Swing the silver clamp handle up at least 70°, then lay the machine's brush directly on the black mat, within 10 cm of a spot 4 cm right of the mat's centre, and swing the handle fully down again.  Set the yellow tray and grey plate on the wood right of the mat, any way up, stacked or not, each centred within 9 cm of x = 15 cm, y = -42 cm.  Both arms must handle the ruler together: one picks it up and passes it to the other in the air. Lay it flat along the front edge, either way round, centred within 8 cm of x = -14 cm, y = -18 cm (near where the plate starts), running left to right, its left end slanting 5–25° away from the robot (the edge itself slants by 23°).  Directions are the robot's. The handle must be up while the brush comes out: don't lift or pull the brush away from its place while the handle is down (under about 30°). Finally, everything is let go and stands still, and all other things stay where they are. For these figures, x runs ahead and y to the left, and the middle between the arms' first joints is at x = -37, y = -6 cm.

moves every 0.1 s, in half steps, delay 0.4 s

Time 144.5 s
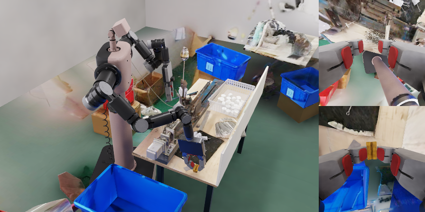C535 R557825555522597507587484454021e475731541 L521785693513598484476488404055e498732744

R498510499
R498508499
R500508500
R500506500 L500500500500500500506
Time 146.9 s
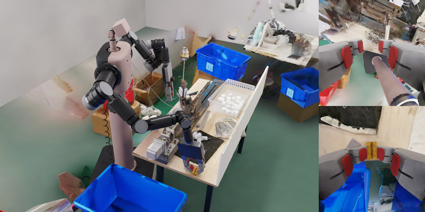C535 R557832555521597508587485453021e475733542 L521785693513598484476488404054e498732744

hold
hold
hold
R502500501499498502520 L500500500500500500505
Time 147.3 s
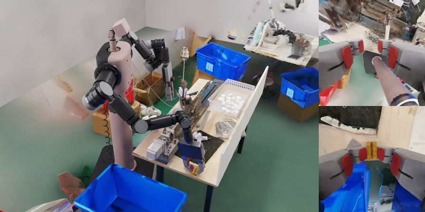C535 R557832555521597508587485453021e475733542 L521785693513598484476488404056e498732744

R503500499499498502520
R503482499500500500518 L500500500500500500505
R500466500500500500511
R500440509500498500516
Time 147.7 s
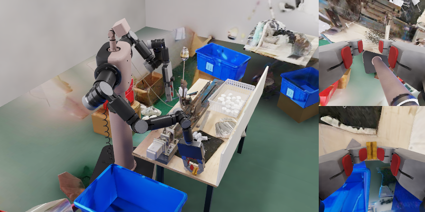C535 R557833555521597508587485454033e475733542 L521785693513598484476488404049e498732744

R497420519500498500512
R497422528500500500525
R495430536500500500520 L500500500500500500506
R495434540500498500528
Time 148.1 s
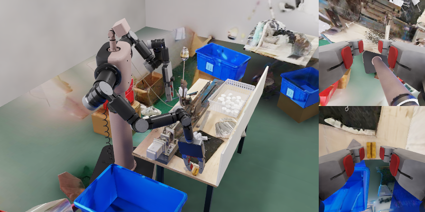C535 R557826556521598508588485455059e476731542 L521785693513598484476488404055e498732744

R495436540500498500521
R499462524500500500508
R502488508
L500500500500500500506
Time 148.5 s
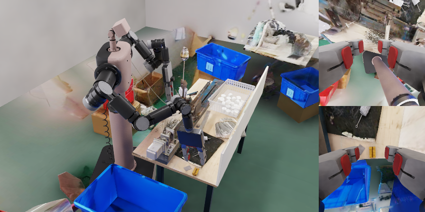C535 R555810562521598508587485454096e477727542 L521785693513598484476488404055e498732744

hold
hold
hold
hold
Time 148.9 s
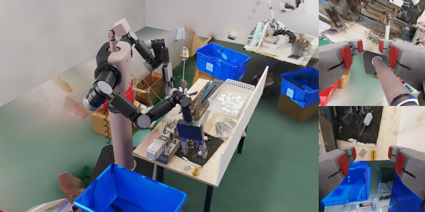C535 R555805565522597508587484454105e479725543 L521785693513598484476488404049e498732744

L500500500500500500506
hold
L500500500500500500505
hold
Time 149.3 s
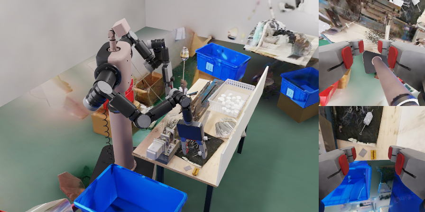C535 R555805565521597508587485453105e479725543 L521785693513598484476488404055e498732744

hold
L500500500500500500505
hold
L500500500500500500505
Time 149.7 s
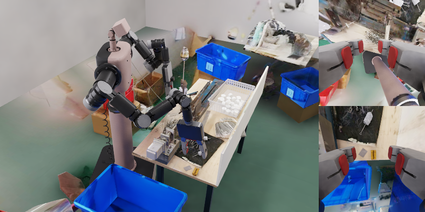C535 R555805565521597508587485454105e479725543 L521785693513598484476488404052e498732744

hold
hold
hold
hold
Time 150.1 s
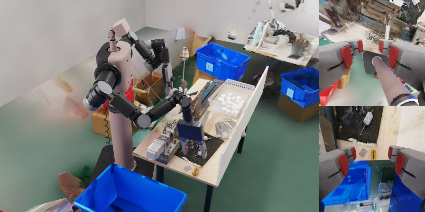C535 R555805565521597508587485454105e479725543 L521785693513598484476488404051e498732744

L500500500500500500507
hold
L500500500500500500505
hold
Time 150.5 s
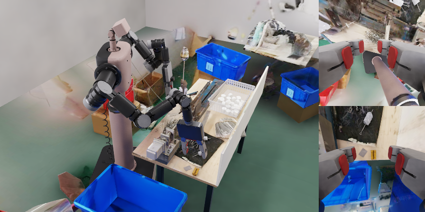C535 R555805565521597508587485454105e479725543 L521785693513598484476488404055e498732744

hold
hold
hold
L500500500500500500506
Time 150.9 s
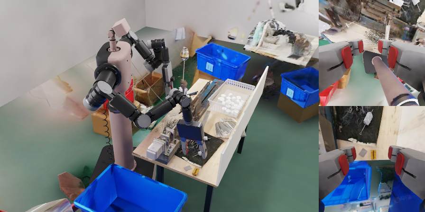C535 R555805565521597508587485454105e479725543 L521785693513598484476488404053e498732744

hold
hold
hold
hold
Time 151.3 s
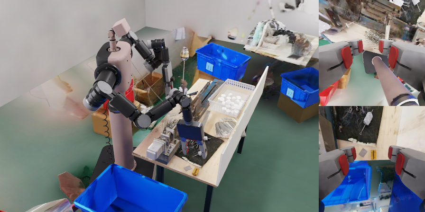C535 R555805565521597508587485454105e479725543 L521785693513598484476488404051e498732744

L500500500500500500506
hold
L500500500500500500505
hold
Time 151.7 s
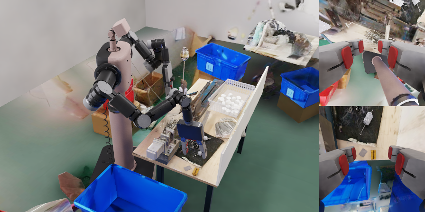C535 R555805565521597508587485454105e479725543 L521785693513598484476488404056e498732744

hold
hold
hold
L500500500500500500506
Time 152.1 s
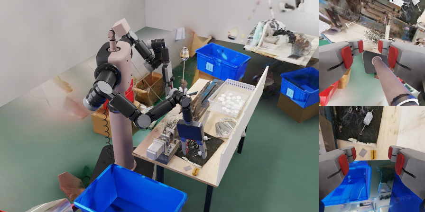C535 R555805565521597508587485454105e479725543 L521785693513598484476488404053e498732744

hold
hold
hold
R502500501500498500500e498502499
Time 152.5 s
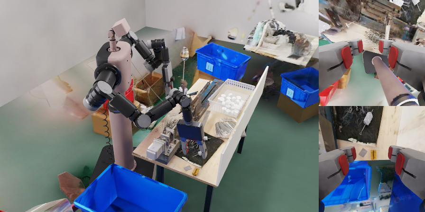C535 R555805565521597508587485454105e479725543 L521785693513598484476488404050e498732744

R506502501499494497500e498502499 L500500500500500500505
R512500504497488494500e498504499
R517502507495482493500e501502503 L500500500500500500506
R523502508493476492500e503500506
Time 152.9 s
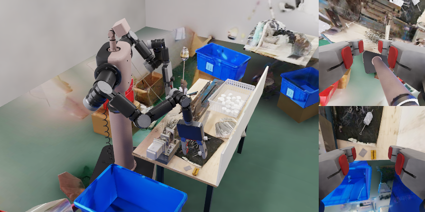C535 R555805565521598508588485454105e479725543 L521785693513598484476488404055e498732744

R528500510491472491500e504498509
R534500513489468490500e504498509
R539498516489464487500e504500509
R543498518487460486500e502502508 L500500500500500500506
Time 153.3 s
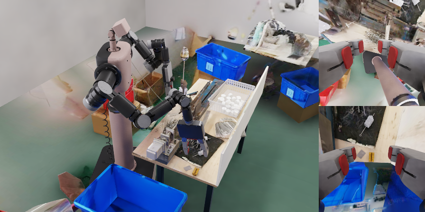C535 R559805567525596508592479467105e479726544 L521785693513598484476488404054e498732744

R543498521485456485500e502502508
R546496524483454484500e502502508
R548494525481452481500e502504508
R549492528478448482500e502504510
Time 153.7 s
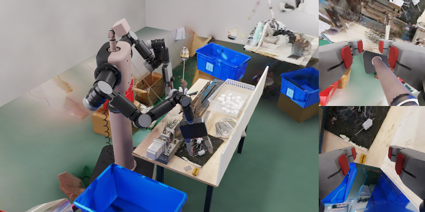C535 R567805570532595507595469494105e480726545 L521785693513598484476488404049e498732744

R548490532476446481500e504500514 L500500500500500500505
R551486536476446481500e503502511
R547486539475446480500e504502514 L500500500500500500505
R546486540473446479500e502504513
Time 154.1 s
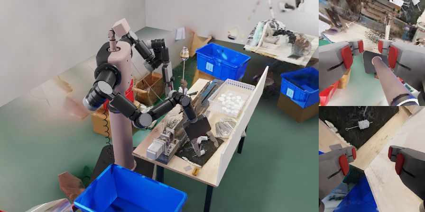C535 R577804576541591508585459534106e480726547 L521785693513598484476488404054e498732744

R546484545471444478500e504502514
R544482546468446479500e504500514
R540482548468448479500e504500514
R537480549468448479500e502502513 L500500500500500500507
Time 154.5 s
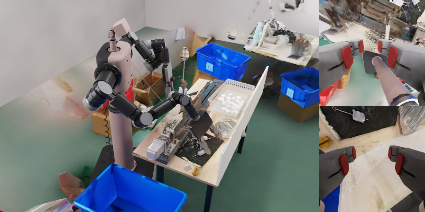C535 R588800584552585510555457572106e481727550 L521785693513598484476488404054e498732744

R533480549468450479500e502502510
R529480552471452478500e502502510
R527480551471454478500e502504510
R522480548472458481500e503502511
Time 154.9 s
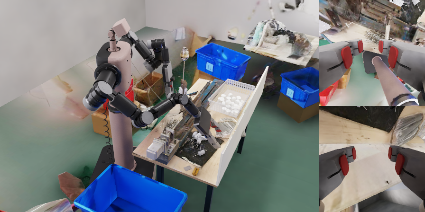C535 R597796594561578514515472595106e481727552 L521785693513598484476488404050e498732744

R518482548474462482500e503500511 L500500500500500500506
R517482545475464482500e502500508
R513484539477468483500e502500508
R511486535481474485500e501502507
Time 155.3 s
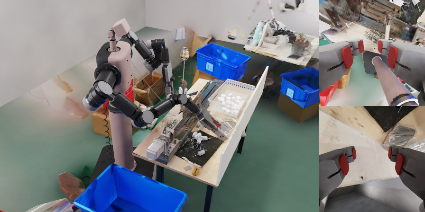C535 R603791605567572519478494597106e482727554 L521785693513598484476488404056e498732744

R506490531484478487500e502502505
R505492525487482491500e500502504
R503494515490488493500e500500504
R503496511496494495500e499500502 L500500500500500500506
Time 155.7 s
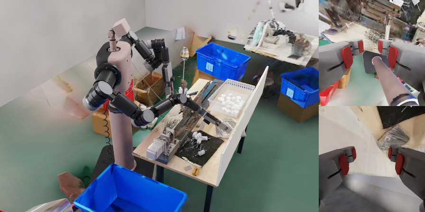C535 R606787614571566524456514589106e482728556 L521785693513598484476488404053e498732744

Re502500501
hold
hold
hold
